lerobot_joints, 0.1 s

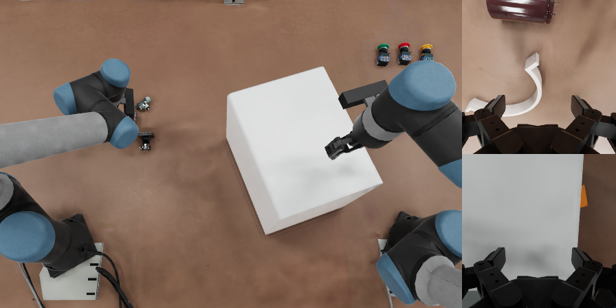R joints -204 -118 114 -89 -90 17, 175 -249 344, 5 3 -100, 30 -95 -1, 85. L joints -162 -81 128 -112 -71 36, 389 465 69, -7 49 -87, -99 -15 0, 85. Camera -96 24 1029, 36 0 -93, -1 -100 0
{"right_j1.pos": -203.9, "right_j2.pos": -118.4, "right_j3.pos": 114.2, "right_j4.pos": -89.1, "right_j5.pos": -90.4, "right_j6.pos": 16.6, "right_grip.pos": 100, "left_j1.pos": -161.6, "left_j2.pos": -81.5, "left_j3.pos": 127.6, "left_j4.pos": -112.5, "left_j5.pos": -71.4, "left_j6.pos": 35.5, "left_grip.pos": 100}

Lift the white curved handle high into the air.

{"right_j1.pos": -203.9, "right_j2.pos": -118.4, "right_j3.pos": 114.2, "right_j4.pos": -89.1, "right_j5.pos": -90.4, "right_j6.pos": 16.6, "right_grip.pos": 100, "left_j1.pos": -161.6, "left_j2.pos": -81.5, "left_j3.pos": 128.0, "left_j4.pos": -112.4, "left_j5.pos": -71.3, "left_j6.pos": 35.5, "left_grip.pos": 100}
